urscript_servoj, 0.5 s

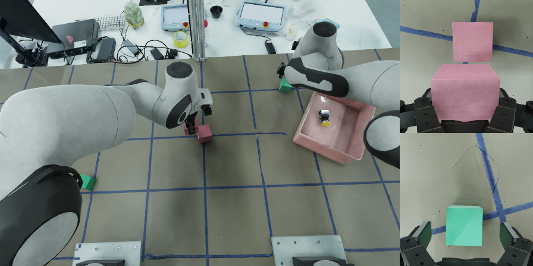R joints -17 68 22 -62 -33 137 -17, 809 -415 82, 20 -6 -98, -27 -96 0, 76. L joints -29 36 -1 -107 0 142 4, 555 55 130, 0 0 -100, -98 -19 0, 54. Camera 183 -11 876, 41 3 -91, -2 -100 -4
servoj([-0.2905, 1.1925, 0.3839, -1.0908, -0.5747, 2.3939, -0.2950]) # right
rq_move(26) # right
servoj([-0.5142, 0.6246, -0.0097, -1.8605, 0.0086, 2.4844, 0.0655]) # left
rq_move(93) # left

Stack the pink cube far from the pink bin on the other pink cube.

servoj([-0.2798, 1.2463, 0.3876, -1.0165, -0.5665, 2.3734, -0.3207]) # right
rq_move(25) # right
servoj([-0.5295, 0.6402, -0.0081, -1.8267, 0.0143, 2.4629, 0.0424]) # left
rq_move(213) # left
